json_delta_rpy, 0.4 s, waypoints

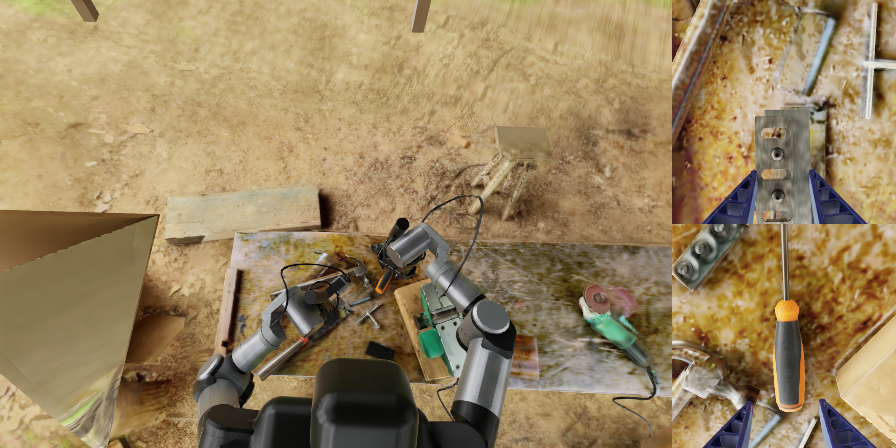R 488 -147 100, 13 5 -99, -48 -87 -11, 44. L 369 38 78, 29 -31 -91, -71 -70 1, 35. Camera 73 20 1327, 43 1 -91, 4 -100 1

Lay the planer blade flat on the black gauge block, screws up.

{"right": {"position": {"x": 0.0, "y": 0.1, "z": -0.1}, "grip": 0.43}, "left": {"position": {"x": -47.2, "y": -56.8, "z": 0.1}, "rotation": {"roll": 0.4, "pitch": -0.3, "yaw": -28.3}, "grip": 0.00}}
